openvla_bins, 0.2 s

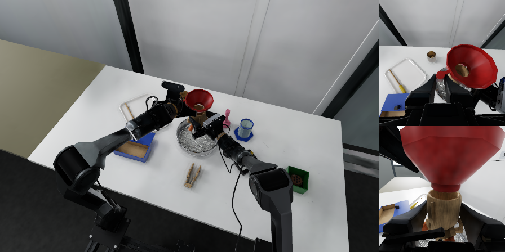R 39 -44 942, -60 -66 45, 80 -49 34, 64. L -37 -80 869, 23 -22 95, 95 25 -17, 17. Camera 928, -1 -58 -82

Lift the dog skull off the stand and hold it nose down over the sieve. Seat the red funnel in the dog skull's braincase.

128 128 128 128 128 128 133 128 128 128 128 128 128 8
